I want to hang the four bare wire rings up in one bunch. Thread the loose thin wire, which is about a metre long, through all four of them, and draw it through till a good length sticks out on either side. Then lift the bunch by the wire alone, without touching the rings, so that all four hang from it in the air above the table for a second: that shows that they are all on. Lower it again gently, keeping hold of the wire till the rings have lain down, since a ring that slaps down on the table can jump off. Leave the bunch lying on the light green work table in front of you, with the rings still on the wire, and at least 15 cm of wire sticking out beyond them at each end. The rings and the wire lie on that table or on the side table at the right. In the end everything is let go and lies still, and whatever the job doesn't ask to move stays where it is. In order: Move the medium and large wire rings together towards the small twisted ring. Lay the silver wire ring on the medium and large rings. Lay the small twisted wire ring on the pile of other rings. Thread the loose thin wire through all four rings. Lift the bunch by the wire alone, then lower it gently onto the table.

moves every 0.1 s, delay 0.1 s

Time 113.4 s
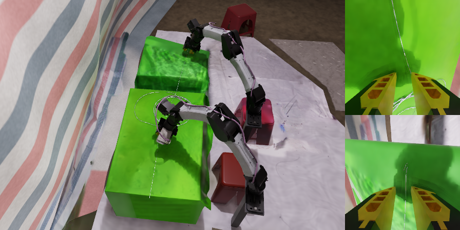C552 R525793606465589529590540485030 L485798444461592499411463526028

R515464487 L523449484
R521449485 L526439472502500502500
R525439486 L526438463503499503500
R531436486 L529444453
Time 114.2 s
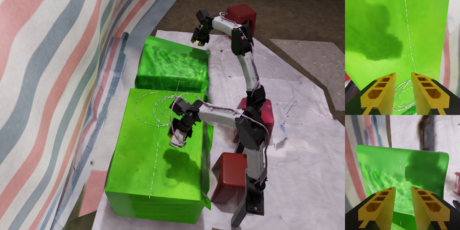C552 R539770600466589531591540485030 L502771423459591499411461524028

R518474485 L517479476501503499500
R511483487 L511488487500503499500
R507487489 L508493492500503498500
R505488491 L505494495
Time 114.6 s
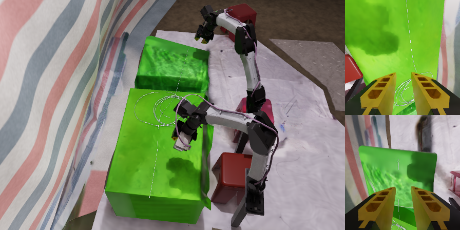C552 R542767598467590530591539485030 L505768418460592499411461525028

R505488492 L504494496
R504487493 L502493497
R504487493 L502493497
R503487495 L502493497
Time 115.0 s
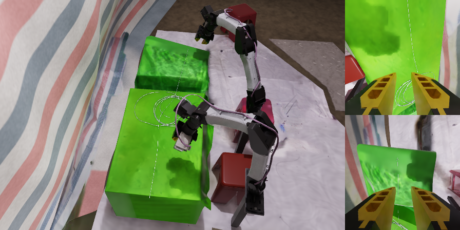C552 R542766597467590528591538485030 L506768417461592499411463526028

R503490497 L501493499
R501496498 L501496500
R501502499
R500505499
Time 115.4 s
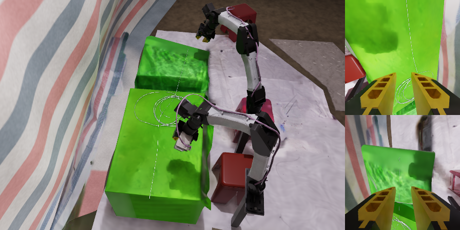C552 R543763596466589530591540485030 L506766417460592501411462526028

R500504500
R499503501
R499502501
R499502501
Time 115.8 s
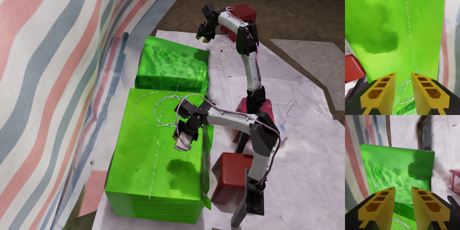C552 R543763596466589529591539485030 L506766417460592501411462526028

R499502501
R499502501
R499502501
R499502501
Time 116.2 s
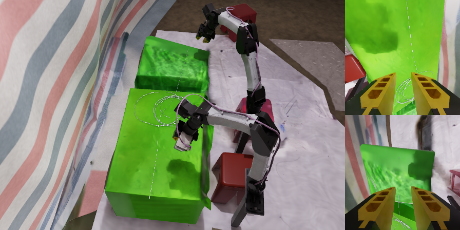C552 R543763596466589529591539485030 L506766417460592501411462526028

R499502501
R499502501
R499502501
R500502501
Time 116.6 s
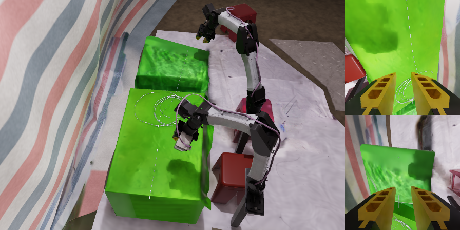C552 R543763596466589529591539485030 L506766417460592501411462526028

R500502501
R500502501
hold
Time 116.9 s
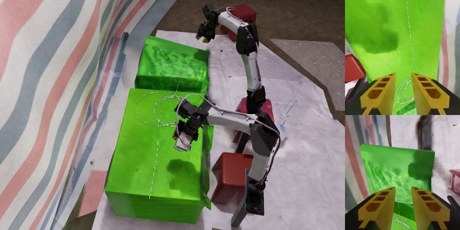C552 R543763596466589529591539485030 L506766417460592501411462526028

done
